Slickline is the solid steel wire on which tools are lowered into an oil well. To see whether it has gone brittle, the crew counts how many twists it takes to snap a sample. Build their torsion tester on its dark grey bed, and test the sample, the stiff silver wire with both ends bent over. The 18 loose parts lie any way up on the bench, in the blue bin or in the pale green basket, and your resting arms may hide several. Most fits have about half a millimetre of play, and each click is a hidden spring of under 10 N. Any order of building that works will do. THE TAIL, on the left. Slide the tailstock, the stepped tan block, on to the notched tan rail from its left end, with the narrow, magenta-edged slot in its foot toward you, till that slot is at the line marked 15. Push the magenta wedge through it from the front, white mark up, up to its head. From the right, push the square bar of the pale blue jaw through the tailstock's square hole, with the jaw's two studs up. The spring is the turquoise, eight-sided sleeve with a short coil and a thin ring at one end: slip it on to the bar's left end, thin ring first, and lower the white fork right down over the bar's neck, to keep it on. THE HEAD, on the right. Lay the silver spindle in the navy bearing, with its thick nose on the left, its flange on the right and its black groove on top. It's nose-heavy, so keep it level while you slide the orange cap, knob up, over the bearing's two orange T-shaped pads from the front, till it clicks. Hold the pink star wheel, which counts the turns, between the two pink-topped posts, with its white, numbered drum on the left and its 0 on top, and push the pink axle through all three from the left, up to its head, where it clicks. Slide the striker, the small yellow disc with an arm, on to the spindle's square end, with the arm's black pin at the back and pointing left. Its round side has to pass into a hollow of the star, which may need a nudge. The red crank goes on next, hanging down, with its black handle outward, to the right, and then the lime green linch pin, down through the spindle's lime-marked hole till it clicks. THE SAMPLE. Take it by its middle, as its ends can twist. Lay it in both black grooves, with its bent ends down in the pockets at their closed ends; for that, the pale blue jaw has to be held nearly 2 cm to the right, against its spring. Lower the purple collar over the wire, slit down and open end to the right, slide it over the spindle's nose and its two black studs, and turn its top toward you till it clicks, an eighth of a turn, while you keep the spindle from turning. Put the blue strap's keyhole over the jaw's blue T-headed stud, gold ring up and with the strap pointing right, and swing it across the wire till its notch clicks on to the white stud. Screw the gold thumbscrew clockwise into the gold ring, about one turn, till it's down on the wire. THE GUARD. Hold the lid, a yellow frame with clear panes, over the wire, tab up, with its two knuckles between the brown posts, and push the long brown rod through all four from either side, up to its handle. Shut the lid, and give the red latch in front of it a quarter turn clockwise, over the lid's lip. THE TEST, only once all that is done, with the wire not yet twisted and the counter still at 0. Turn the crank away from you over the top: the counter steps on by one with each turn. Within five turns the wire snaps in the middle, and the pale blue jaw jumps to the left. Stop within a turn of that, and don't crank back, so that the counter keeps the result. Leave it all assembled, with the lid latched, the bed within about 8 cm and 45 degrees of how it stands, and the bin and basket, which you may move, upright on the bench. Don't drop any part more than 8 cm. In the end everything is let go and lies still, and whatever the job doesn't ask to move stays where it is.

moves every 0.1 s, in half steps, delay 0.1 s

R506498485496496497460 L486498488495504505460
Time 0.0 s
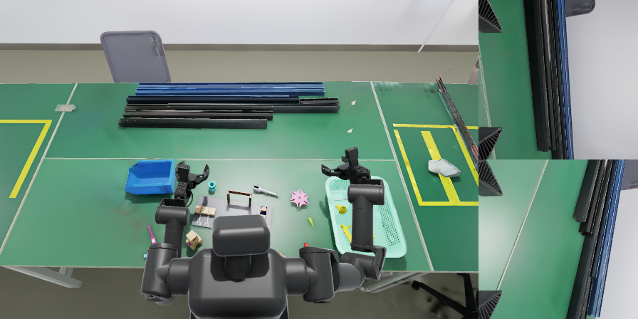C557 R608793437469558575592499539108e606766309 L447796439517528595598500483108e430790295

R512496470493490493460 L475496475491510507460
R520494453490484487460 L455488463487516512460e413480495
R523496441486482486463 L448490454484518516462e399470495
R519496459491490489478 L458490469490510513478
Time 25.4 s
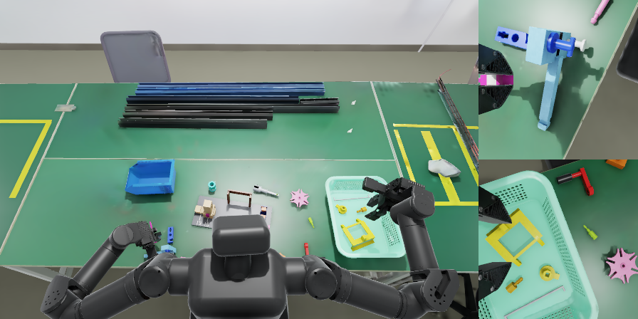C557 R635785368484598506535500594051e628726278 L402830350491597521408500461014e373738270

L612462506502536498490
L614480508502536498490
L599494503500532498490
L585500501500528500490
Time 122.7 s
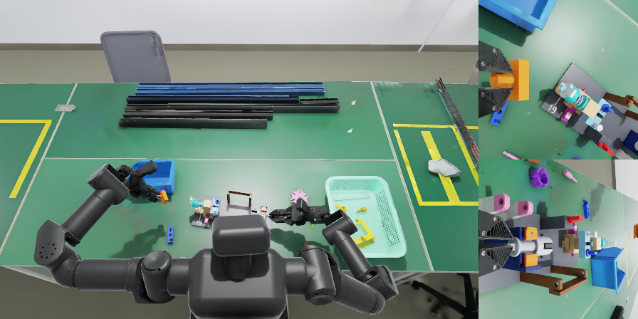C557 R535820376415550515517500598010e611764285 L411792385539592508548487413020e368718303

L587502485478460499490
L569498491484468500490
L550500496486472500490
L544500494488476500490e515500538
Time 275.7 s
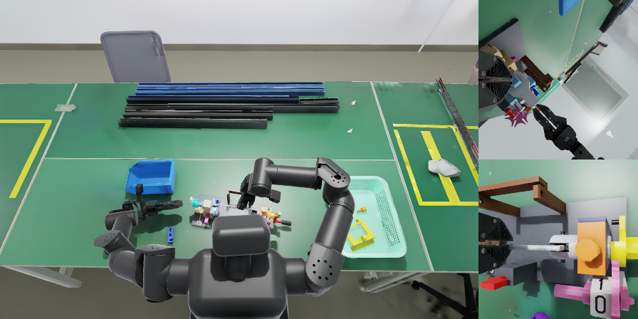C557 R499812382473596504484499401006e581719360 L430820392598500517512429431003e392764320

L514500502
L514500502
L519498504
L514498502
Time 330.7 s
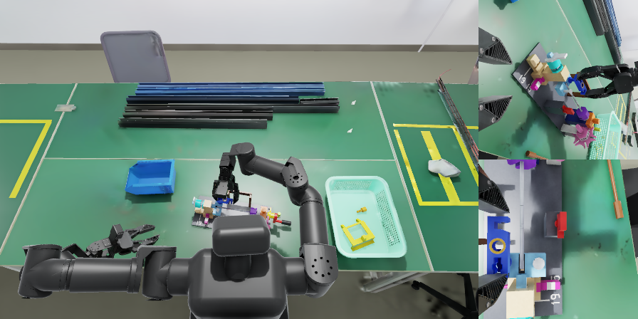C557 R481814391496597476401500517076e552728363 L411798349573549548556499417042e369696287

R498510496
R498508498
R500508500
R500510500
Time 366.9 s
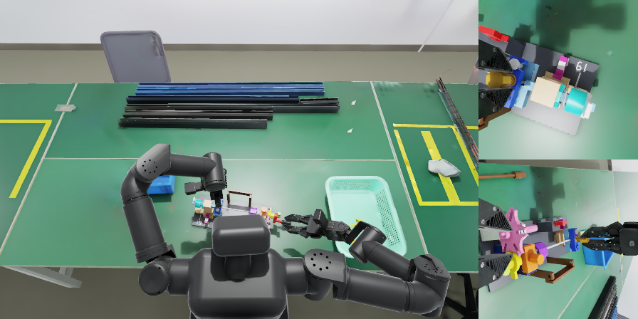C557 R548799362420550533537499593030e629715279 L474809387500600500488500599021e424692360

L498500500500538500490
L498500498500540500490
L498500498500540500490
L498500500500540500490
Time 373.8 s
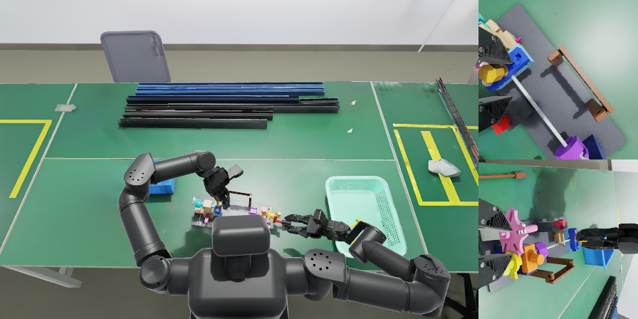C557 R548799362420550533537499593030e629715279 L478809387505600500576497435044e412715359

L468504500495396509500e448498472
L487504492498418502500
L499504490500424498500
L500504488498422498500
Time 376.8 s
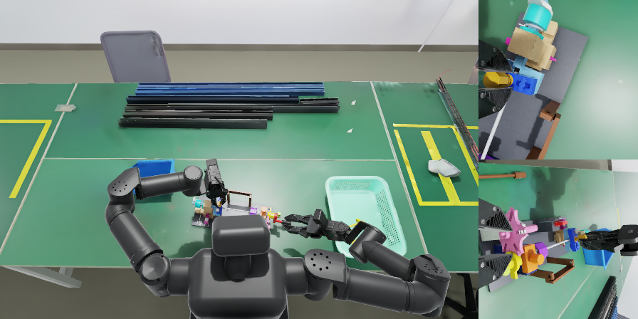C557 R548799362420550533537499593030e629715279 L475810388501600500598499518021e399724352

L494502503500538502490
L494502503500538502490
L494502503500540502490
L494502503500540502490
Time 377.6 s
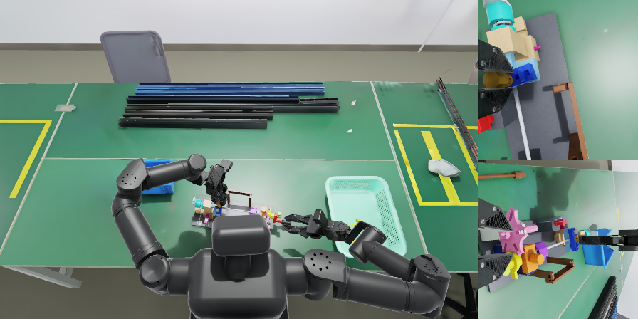C557 R548799362420550533537499593030e629715279 L475810387502600500592499460021e407719357

L494502501500538502490
L496502501500538502490
L498502500500540500490
L498502500500540500490
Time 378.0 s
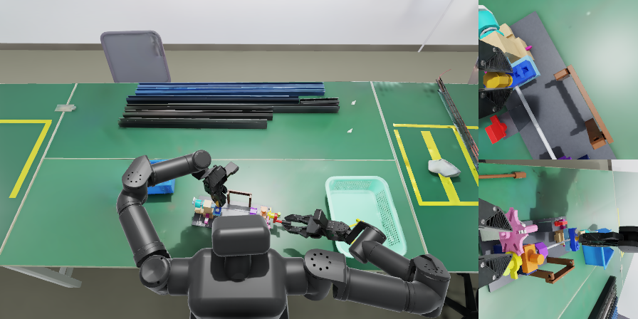C557 R548799362420550533537499593030e629715279 L475810387501600500576499435021e411718359

L498502500500538500490e521492509
L498502500500538502490e521488509
L498500500500540502490
L498500500500540502490
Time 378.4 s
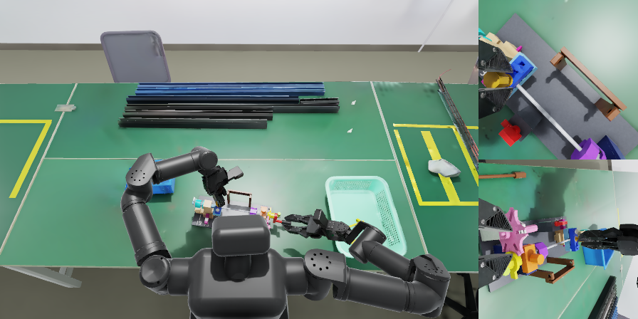C557 R548799362420550533537499593030e629715279 L475810387501600500554499416021e415718361

L498502500500540500490e504494501
L498502500500540500490e500476500
L496502499502540502490
L496502499502540502490
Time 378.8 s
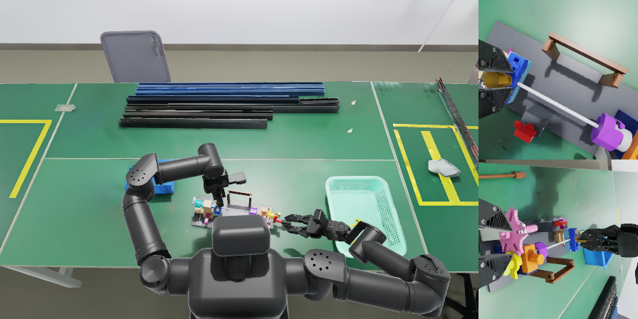C557 R548799362420550533537499593030e629715279 L475810387501600499527499404021e416716361

L496502499500540502490e498440496
L494502499500542502490e501432496
L492500499502542502490
L492502499502540502490
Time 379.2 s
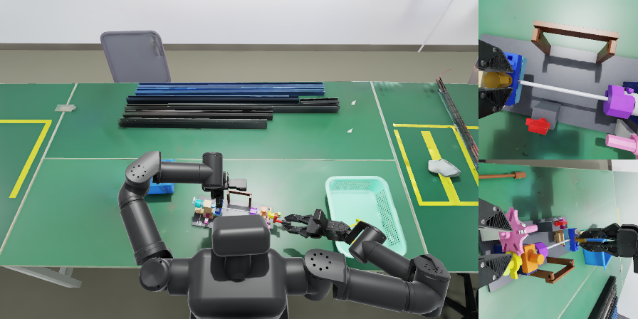C557 R548799362420550533537499593030e629715279 L476810387501600499498499400021e416707360

L494502499500540500490
L494502499500540500490
L494502499500540502490
L492502501500540502490
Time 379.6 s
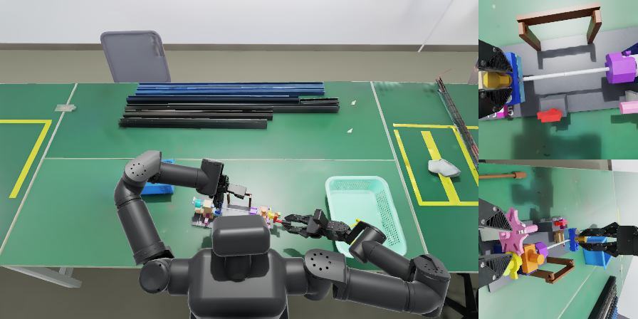C557 R548799362420550533537499593030e629715279 L475810386501600499469500405021e415700359

L492502501500540502490
L492502501500538500490
L492502501500538500490
L492502501500540500490
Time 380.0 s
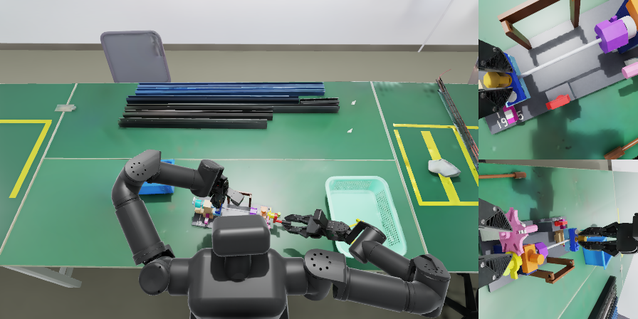C557 R548799362420550533537499593030e629715279 L475811386500600499442499418021e414696358

L492502501500540500490
L492502501500538500490
L492502503500538502490
L494502503500538502490
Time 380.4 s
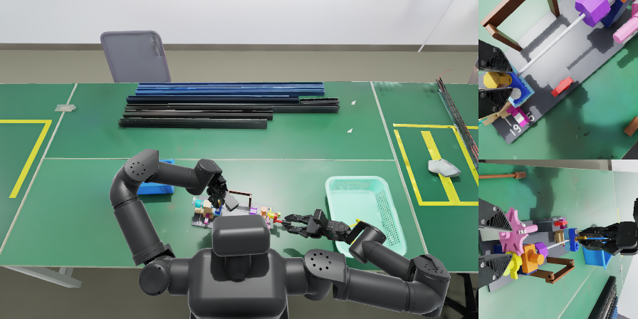C557 R548799362420550533537499593030e629715279 L475811386500600499421500439021e413694357

L495502505500538500490
L493502505500540500490
L493504505502540500490
L495504505502538502490
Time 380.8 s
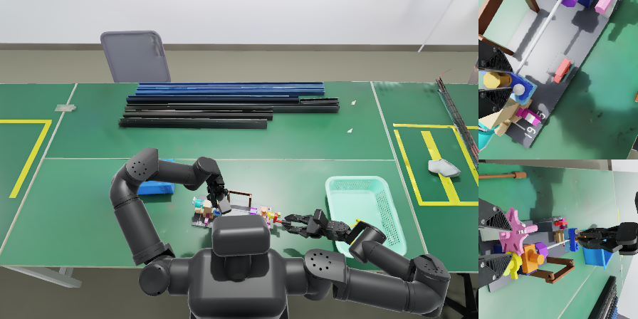C557 R548799362420550533537499593030e629715279 L475811386500600499406500465021e414693357

L495504505500538502490
L495502505500538500490
L495502505500538500490
L495504505500540500490
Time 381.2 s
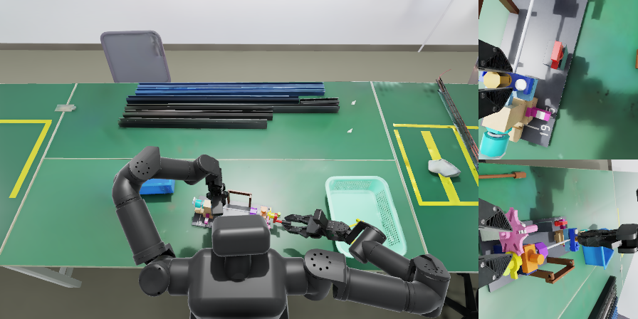C557 R548799362420550533537499593030e629715279 L474811385500600499400499494021e416693357

L495504507502540500490
L495504505502538500490
L500500500500500500490
L500500500500500500490
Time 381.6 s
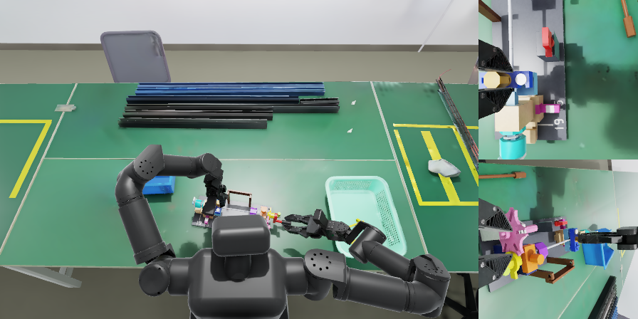C557 R548799362420550533537499593030e629715279 L474811385500600500402500518021e418692358

L498500500500508498490
hold
hold
hold
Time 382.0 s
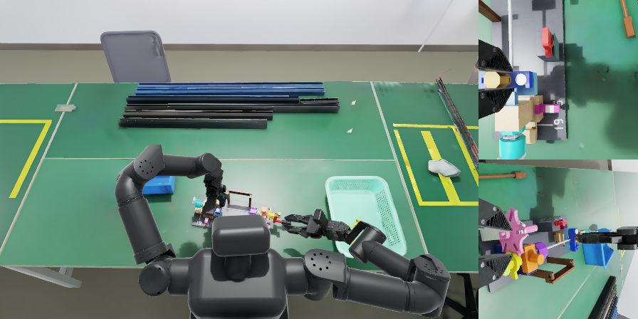C557 R548799362420550533537499593030e629715279 L474811385500600500402500519021e418692358

hold
L500500502500510500490
L498500502500520500490
L498500502500530502490
L500500502500538502490
L500502502502540500490
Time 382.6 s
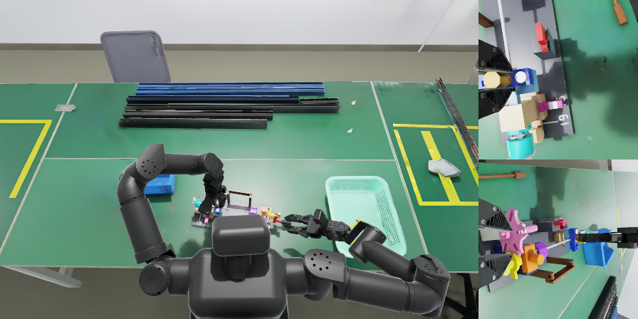C557 R548799362420550533537499593030e629715279 L474811385500600499407500536021e420692359

L500502502502540500490
L500500500500500500490
L500500500500500500490
L498500500500508498490
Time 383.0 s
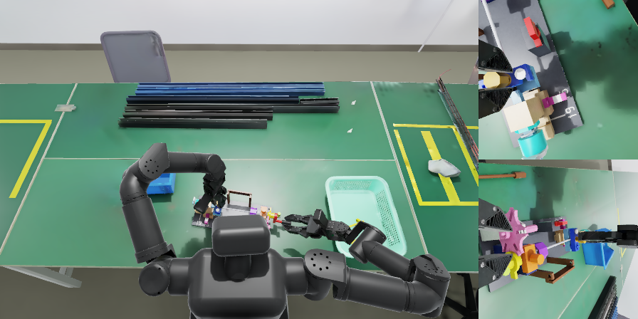C557 R548799362420550533537499593030e629715279 L473811385500600500413500550021e422692359

L500498500
hold
hold
L500498500500500500520
L500498500500500500520
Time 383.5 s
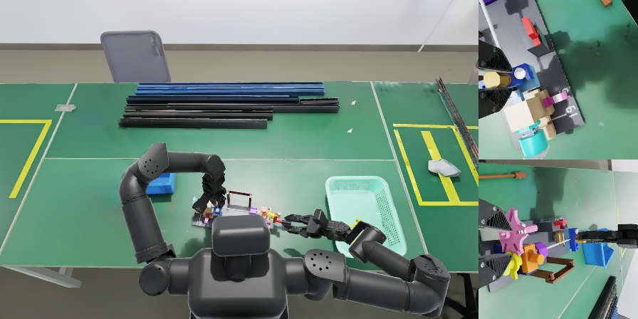C557 R548799362420550533537499593030e629715279 L473811385500600500415500552022e422692359

L500498500500500500517
L500500502500500500507
hold
hold
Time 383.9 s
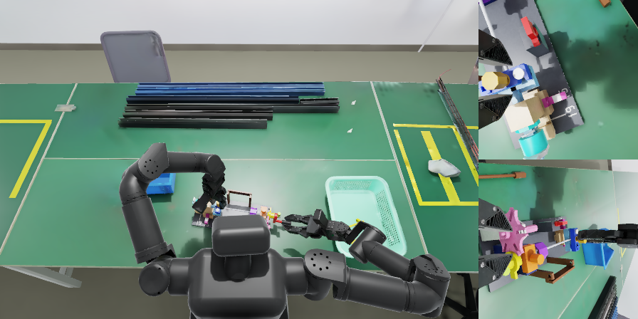C557 R548799362420550533537499593030e629715279 L473811385500600500415500552039e422692359

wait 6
R518502498499496494505 L500480498
R536506497498492488505 L500458498
R565510502499488478500 L490438503500490500500
R581512502499484474500 L478432505500482498500
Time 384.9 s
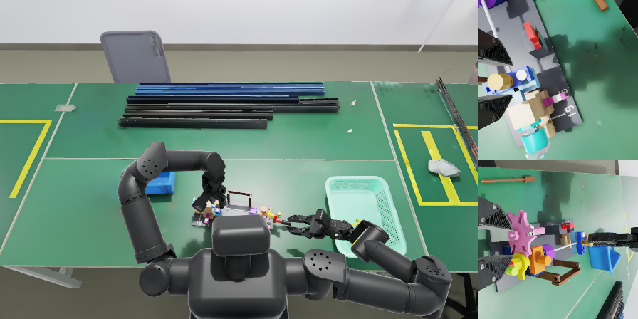C557 R552800360421555528532498595034e629714277 L473805385500600499414501551039e421689358

R613514502497478464500 L456452506495466495500
R635520499497474458500 L444474503493454493500
R648518505498474456500 L436488504491448495500
R646518503498472454500 L438490502491448495500
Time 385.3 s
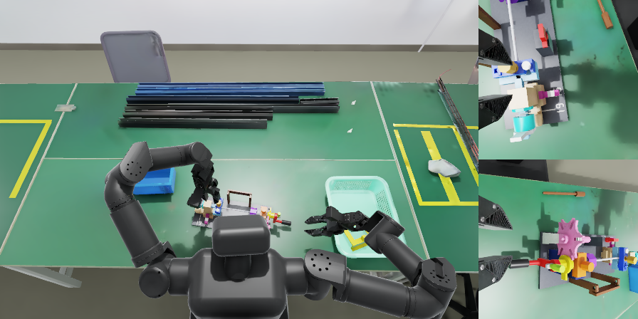C557 R576805358435575512514496599034e629712276 L465797385505600495404506527039e412685352

R639518502498472456500e503490526 L438492504491448493500
R637518501499472458500e504490530 L438494502491448493500
R632522493495474458500 L442494503491452495500
R622520494495474460500 L446494501491456495500
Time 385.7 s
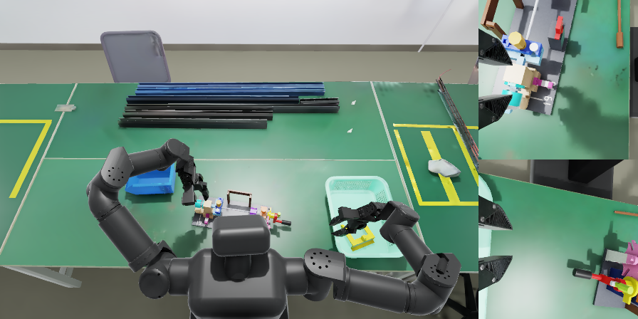C557 R604809357461592499491497600034e629711280 L454796386512599492401511490039e400685345

R617518497495474464500 L448492503491456493500
R617520497495476464500 L448492501491456493500
R602518497496480468500 L452494502493460495500
R584516495497482474500 L458494501494464497500
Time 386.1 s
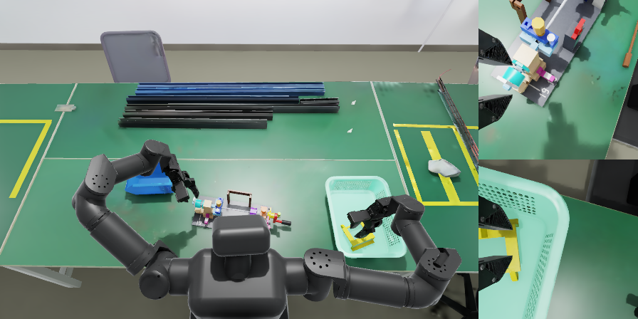C557 R629813355487599491473505596034e629712285 L444794386520598490409514460039e391686338

R564518496497486480500 L464494501494468497500
R548520498498490484500 L466496500496472497500
R530522496499494490500 L466496498496472497500
R520524495499496494500 L466494498493470495500
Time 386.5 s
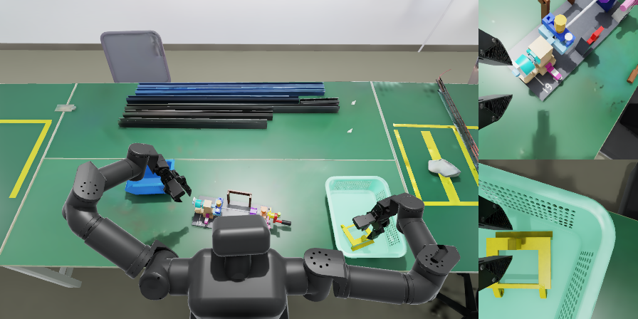C557 R641817355502599489466511593034e630714288 L437794387524597491421514440039e385688332

R509516495 L448492501491452493500
R500506498 L428492503489434491500
L420490502487428490500
L420488502487430490500
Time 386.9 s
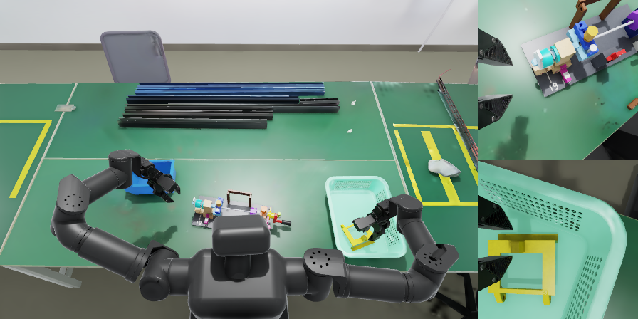C557 R643819354504599489465512593034e630714289 L425792387532595495450512414039e378691321

L424488504489432489500
L426488503489434489500e467540428
L440488502491446491500e476532443
L454488504493454493500
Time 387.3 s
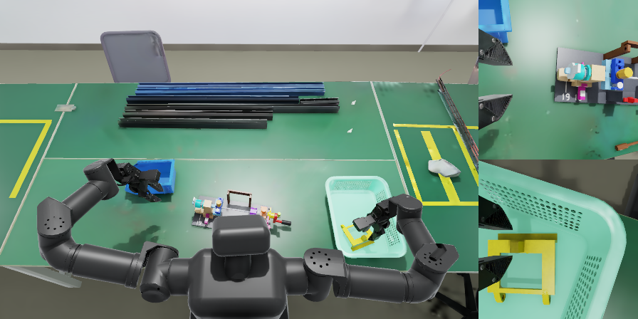C557 R643819354504599489465512593034e630714289 L409791387538592503496505400039e371697308

L464490505495466495500
L470494502495474495500
L478496501496480497500
L482496502498484498500
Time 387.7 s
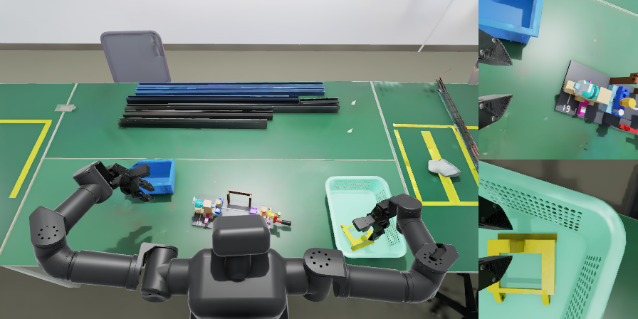C557 R643819354504599489465512593034e630714289 L402789388540591509519501402039e370698303

L490498501500492498500
hold
hold
hold
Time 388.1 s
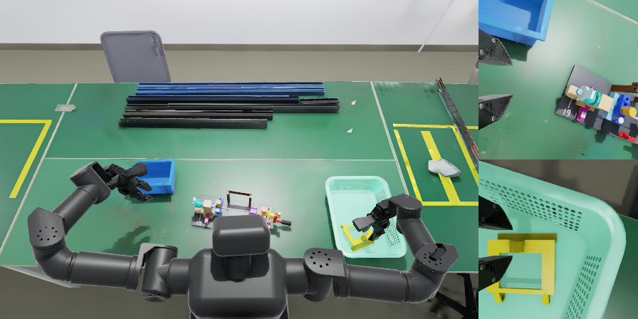C557 R643819354504599489465512593034e630714289 L400789388540591510524500403039e370697302

hold
R502518500
R502532500
R502526498
R501520496
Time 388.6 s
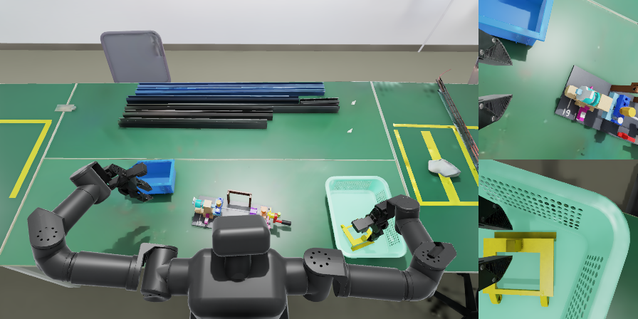C557 R643823354504599489465512593034e630715290 L400789388541591510524500403039e370698302

R504522498
R503522496
R502518498
R502514498
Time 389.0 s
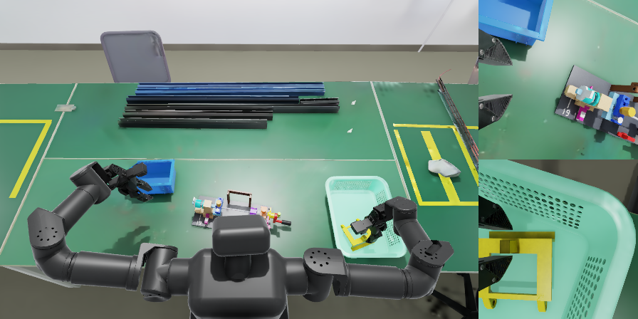C557 R643827353504599489465512593034e630716292 L400789388541591510524500403039e370698302

R502514498
R504514498
R504514498
R502508500
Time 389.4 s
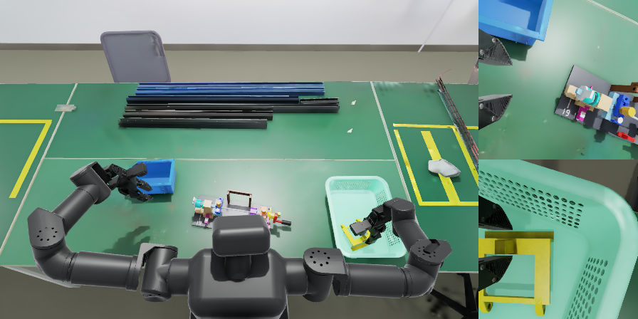C557 R643830353504599489465512593034e630717293 L400789388541591510524500403039e370698302

hold
hold
R502500500500500500465
R502500500500500500465
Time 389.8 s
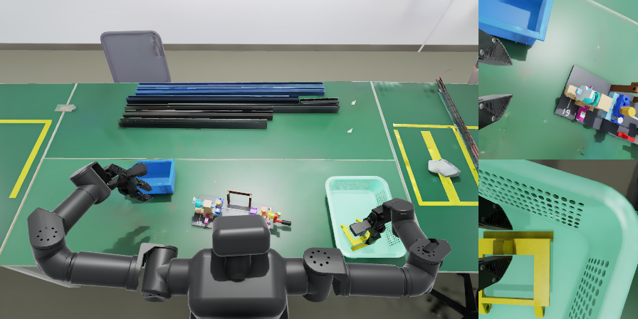C557 R643831353504599489465512593030e630717293 L400789388541591510524500403039e370698302

R502500500500500500475
R500500500500500500483
R500500500500500500483
R500500500500500500483
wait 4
R500480500 L506502503499502496500
R500460500 L513504508501504490500
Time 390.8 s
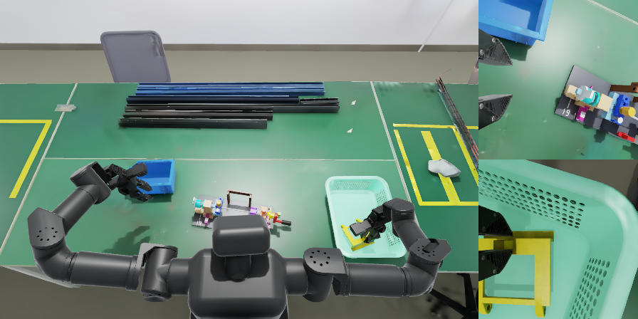C557 R644830353505599488465513593018e630717292 L400789388541590510524500403039e369698302

R499428506 L520510514502506484500
R497410510 L522514515501508480500
R484394514509502505490 L529518519503510475500
R470386516511504509490 L533520522502512471500
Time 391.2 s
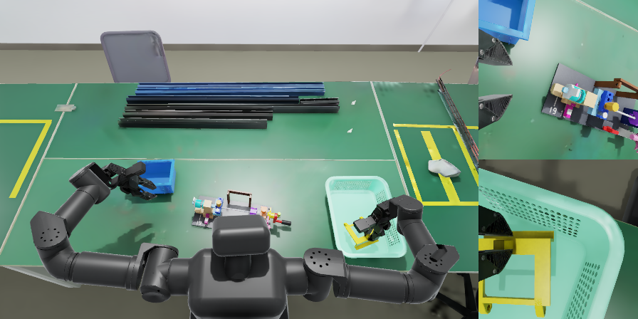C557 R643817352504599487465513593018e629713286 L405790391553584509519499402039e369705306

R446384519518506512490 L535526522502514467500
R424388524522508517490 L535532524502514467500
R408398522523510521490 L535540520500514468500
R404406522525512521490e482464440 L537538517498516468500
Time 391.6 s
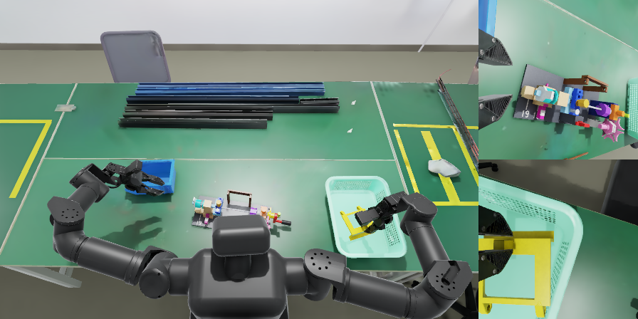C557 R630795355492600499470499595018e628708275 L413791397574567506508500400039e373709319

R402422519523514523490e481466446 L530536514499512474500
R405438512519514522490 L526532511499510480500
R401460515517514524490 L519524508500508486500
R396470519517516526490 L517520506501506490500
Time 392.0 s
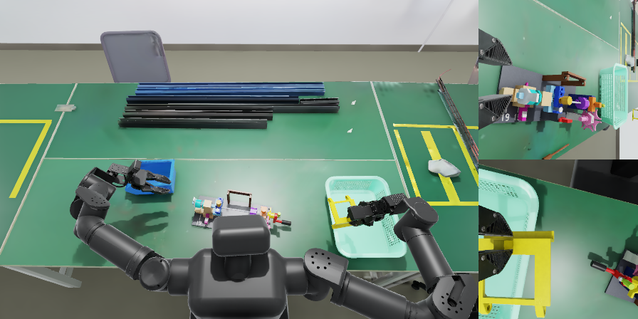C557 R610781359477596515482480596018e625703264 L419795401585553500500500400039e379720332

R379486518516520532490 L508512503499502494500
R365494519517522536490 L504508499
R359498518509524537490
R357498516503526538490e503498508
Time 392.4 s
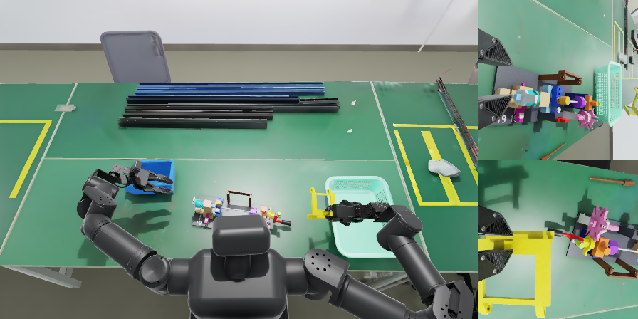C557 R586779364459586531504467594018e623703260 L420797401587550499498500400039e382725335

R355498519494526533490e515502540
R356502512481526527490
R365498513475516511490
R373494516471508496490
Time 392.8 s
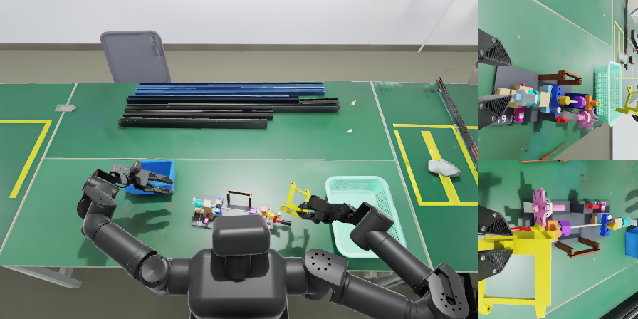C557 R558780367449579534531480593018e626706271 L421797401587549498498500400039e382725335

R382486523476500485490
R388482524481492478490
R393488528487490475490
R389496528487490475490
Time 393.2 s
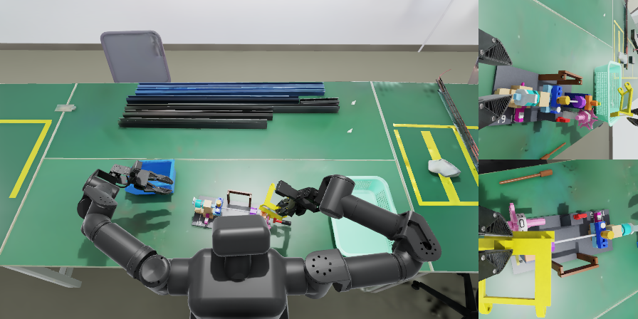C557 R537781370460590519533495594018e624714313 L421797401587549498498500400039e382725335

R386514523486488472490
R390530522486488470490
R394548520488488467490
R400558521490488467490
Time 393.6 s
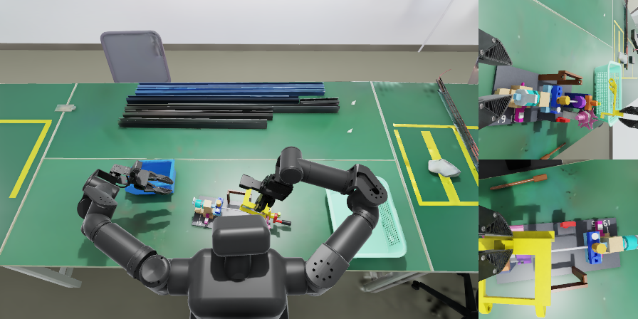C557 R515786374478597507526499597018e596713350 L421797401587549498498500400039e382725335

R413556517492490471490e336456561
R429550513495492474490e357462536
R452538516499494480490
R461536511498494486490
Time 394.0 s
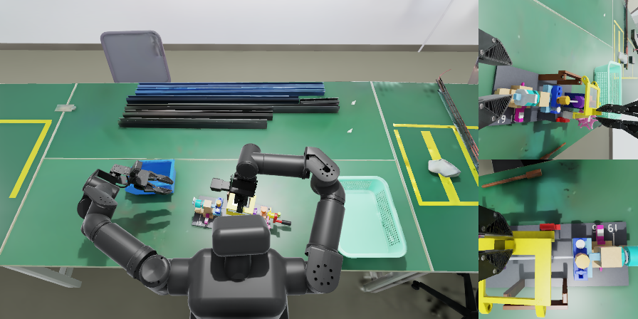C557 R498797376496600500519500598018e567707363 L421797401587549498498500400039e382725335

R479532507497496492490
R486532500e468482500
R496518499e484472498
R505502507
